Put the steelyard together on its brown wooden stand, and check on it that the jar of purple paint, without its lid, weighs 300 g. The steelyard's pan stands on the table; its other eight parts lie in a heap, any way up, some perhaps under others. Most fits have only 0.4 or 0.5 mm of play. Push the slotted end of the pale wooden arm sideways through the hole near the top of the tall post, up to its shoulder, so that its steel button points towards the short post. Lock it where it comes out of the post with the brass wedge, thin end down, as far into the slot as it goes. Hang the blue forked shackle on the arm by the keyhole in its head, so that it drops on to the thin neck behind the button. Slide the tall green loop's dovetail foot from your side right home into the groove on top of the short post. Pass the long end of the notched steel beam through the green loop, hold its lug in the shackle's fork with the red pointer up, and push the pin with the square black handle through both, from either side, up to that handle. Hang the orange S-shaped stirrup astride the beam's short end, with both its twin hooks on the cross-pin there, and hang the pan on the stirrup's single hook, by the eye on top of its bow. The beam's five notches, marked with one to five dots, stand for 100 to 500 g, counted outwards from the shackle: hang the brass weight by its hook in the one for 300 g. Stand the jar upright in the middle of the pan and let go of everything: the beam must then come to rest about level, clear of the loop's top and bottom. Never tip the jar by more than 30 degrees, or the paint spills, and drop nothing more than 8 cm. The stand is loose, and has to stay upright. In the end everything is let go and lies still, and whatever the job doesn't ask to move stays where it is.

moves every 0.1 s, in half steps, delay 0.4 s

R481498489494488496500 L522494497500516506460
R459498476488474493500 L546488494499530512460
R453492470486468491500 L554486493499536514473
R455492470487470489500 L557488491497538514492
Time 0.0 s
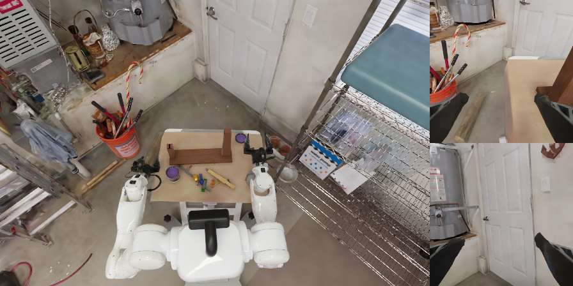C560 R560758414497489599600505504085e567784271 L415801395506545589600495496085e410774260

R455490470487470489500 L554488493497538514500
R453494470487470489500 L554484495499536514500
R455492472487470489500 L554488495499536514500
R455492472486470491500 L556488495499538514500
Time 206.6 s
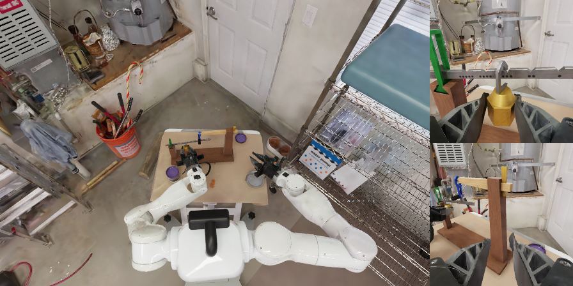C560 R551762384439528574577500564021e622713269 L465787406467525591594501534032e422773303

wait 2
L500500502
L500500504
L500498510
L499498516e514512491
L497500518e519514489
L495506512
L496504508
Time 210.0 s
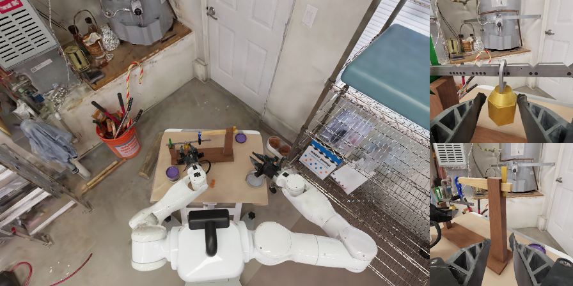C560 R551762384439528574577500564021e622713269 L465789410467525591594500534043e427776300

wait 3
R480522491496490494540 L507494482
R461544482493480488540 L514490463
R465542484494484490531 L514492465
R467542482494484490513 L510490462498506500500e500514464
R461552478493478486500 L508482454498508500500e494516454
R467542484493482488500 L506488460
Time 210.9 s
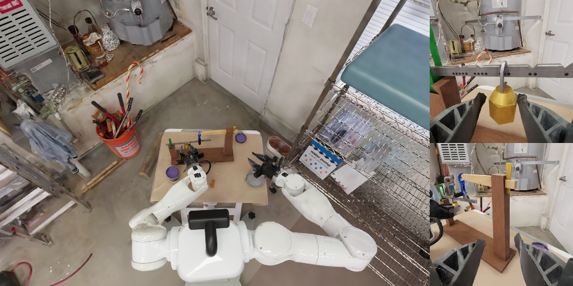C560 R548765383436531570574499567044e622714270 L466788408467525591594500534043e427777299

R467542484492484490500 L491480472500516500500
R459550480493480488500 L481474473500528500500
R465542482492482490500 L479476477500522500500e436478463
R469542482493482488500 L483474479500522500500e440472465
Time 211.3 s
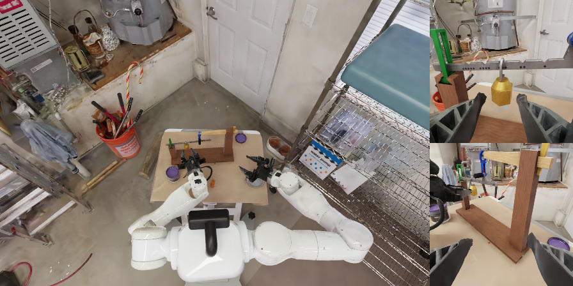C560 R541774379430539560564496577066e622715277 L468786400470526592595501530043e425779293

R463550480493480486500 L479474477498530500500
R465540484494484490500 L477476483500522502500
R467542482493482488500 L479474483500522502500
R461550478491478486500 L483474477498530500500
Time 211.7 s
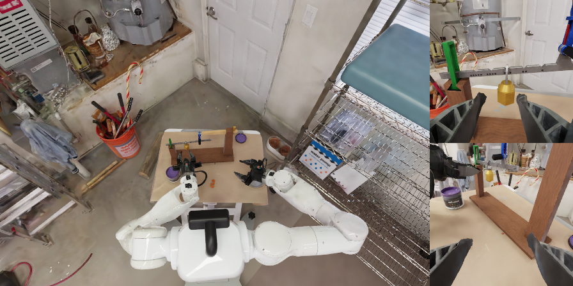C560 R534781376427547550555496584066e622716283 L466782396483526595599501517043e416776288

R465540484494482490500 L477474483500522500500
R467542484494482490500 L479474483500522500500
R463552480493480486500 L479474477500530500500
R467540482493484488500 L477474483502522502500
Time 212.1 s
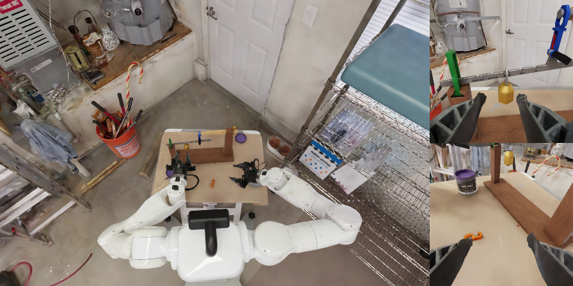C560 R527791372426557536541495591066e620718292 L463778392505528596600501495043e400765281

R469540482493482488500e480524539 L479478483500522502500
R465546482493480488500e474528543 L485476479498528500500
R465538486494484492500 L477478485500522504500
R484520493498492494500 L479480485500522502500
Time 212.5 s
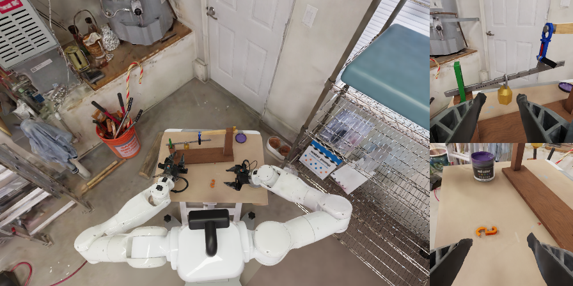C560 R519800368427564523528497596066e616721302 L459773388522527594597500477043e387748275

R496508498 L479480483498524502500
L477482487498522504500
L486490491500512502500
L486494493500508502500
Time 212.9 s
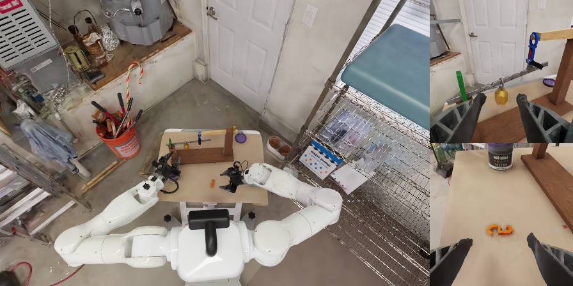C560 R513807365430570512517499599066e612725309 L456768384539528588591500460043e380730272

L490494490498512500500
L486492493498512502500
L486490495500510502500
L488488495500510500500
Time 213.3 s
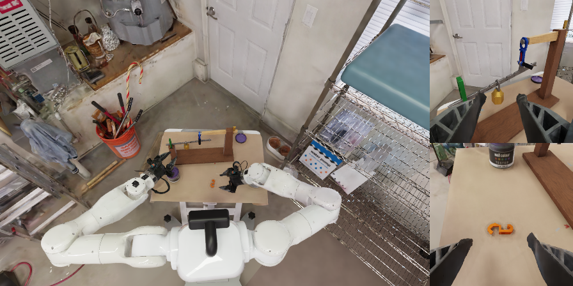C560 R513807365430571512516499599066e612725310 L453765382550528582585500448043e379715271

L488490493500510500500
L490492496500506502500e504472502
L494496500
hold
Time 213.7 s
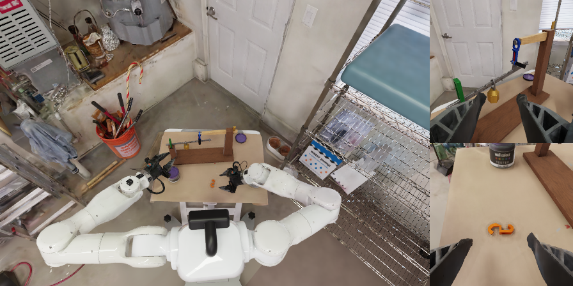C560 R513808365430571512516499599066e612725310 L451763380557529577580500440043e379708271

hold
hold
hold
R490520504
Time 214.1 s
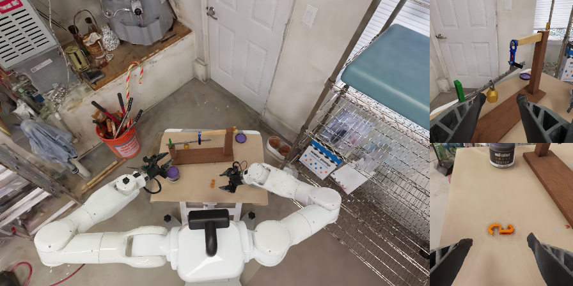C560 R513808365431571512516499599066e612725310 L450762379560530575578501437043e379704271

R480538507
R482538501
R486530501
R486524503
R486522501
R490516502
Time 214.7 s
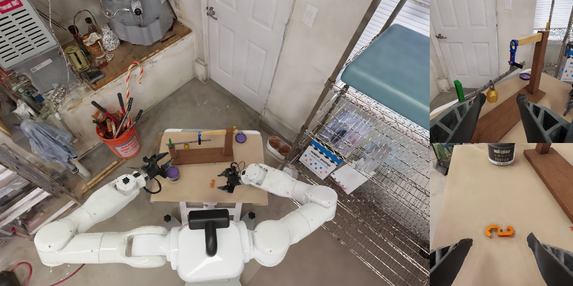C560 R510812365431571512516499599066e610727313 L450762379560530574578500437043e379704271

R492514502
R492512502
R490512502
R490512500
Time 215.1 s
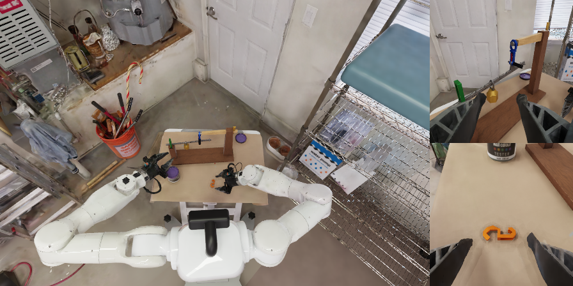C560 R507816366431571512516499599066e607730316 L450762379560530574578500437043e379704271

R490512500
R496508500
hold
hold
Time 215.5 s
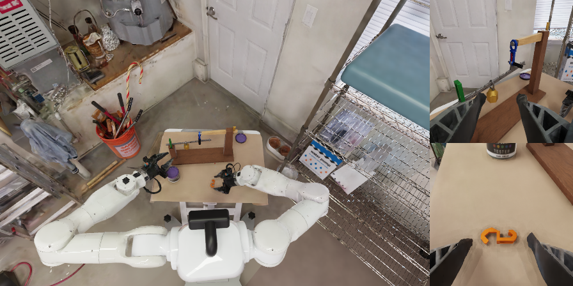C560 R505818367431571512516499599066e606731317 L450762379560530574578500437043e380704271

hold
hold
R500500500500500500460
R500500500500500500460
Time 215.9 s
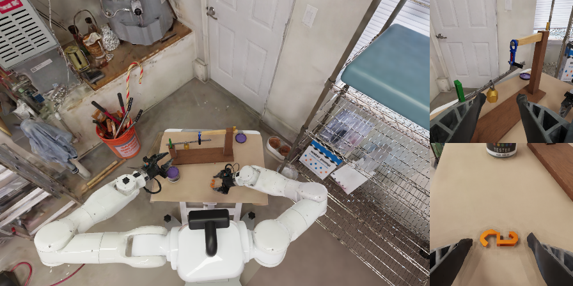C560 R504819367431571512516499599066e605732318 L450762379560530574578500437043e380704271

R500500500500500500460
R500500500500500500460
R500500500500500500460
R500500500500500500460
hold
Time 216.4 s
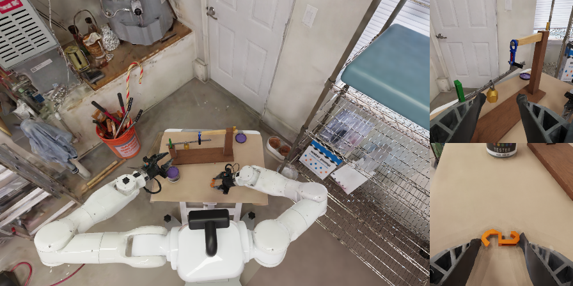C560 R504819367431571512516499599045e605732318 L450762379560530574578500437043e380704271

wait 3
R500478500
R500456500
R499438512510498498490
R499436520520496499490
R501446528530494497490
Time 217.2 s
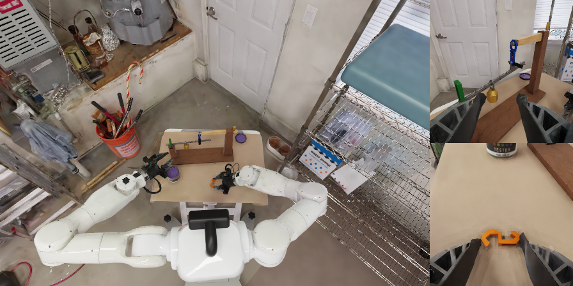C560 R505819366431571512516499599045e605731318 L450762379560530574578500437043e380704271

R502460532534494498490
R500466532536494498490
R502470532536494496490
R503470530536492496490
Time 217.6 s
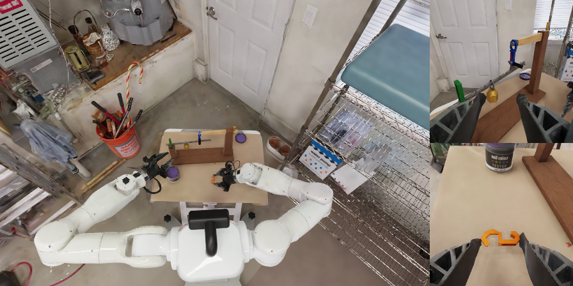C560 R505809369431571517514490598045e608728316 L450762379560530574578500437043e380704271

R502470532536492498490
R502470532536494498490e507506488
R502470532534494496490e507506488
R500468532534492498490
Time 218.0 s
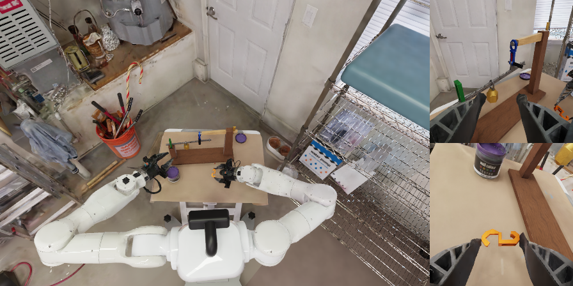C560 R505802376432566532509464593045e609726314 L450762379560530574578500437043e380704271

R502468534536492498490
R506472534536494496490
R506474532534494496490
R504472532534494496490
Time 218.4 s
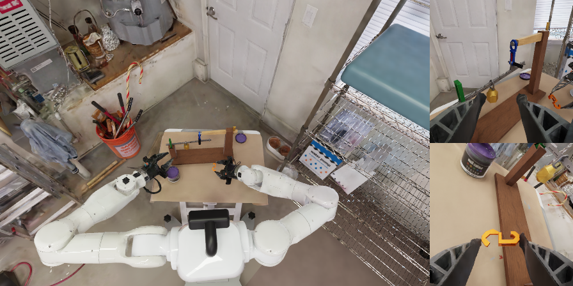C560 R506796383432558545503441581045e611726312 L450762379560530574578500437043e380704271

R506472534536494496490
R504472534536494498490
R504474532534494498490
R503474530534494496490
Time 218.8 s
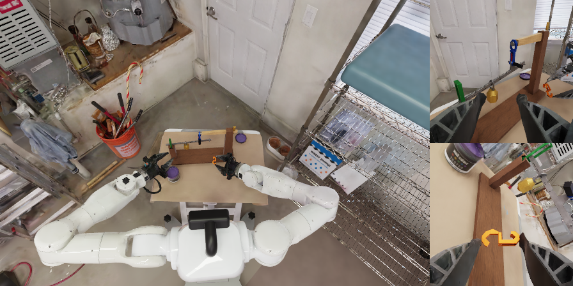C560 R506790390430546555497422563045e611726312 L450762379560530574578500437043e380704271

R502472532536494496490
R500472532536492496490
R502474532534492496490
R502472536534494496490e490518510
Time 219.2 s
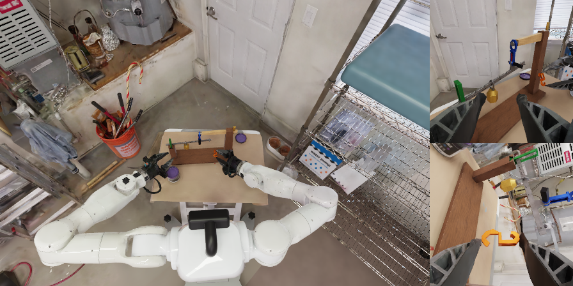C560 R507784397429533562493409540045e610727312 L450762379560530574578500437043e380704271

R502474540536494496490e485520511
R498480536524496499490
R499492526510500500490
R495494518
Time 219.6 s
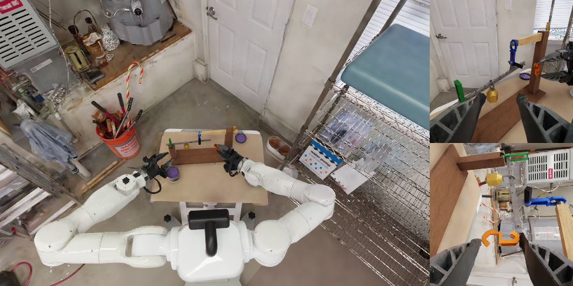C560 R508778403426518565488402514045e609728314 L450762379560530574578500437043e380704271

R495496516504498500490
R495494516
R497494516506500498490
R495492514
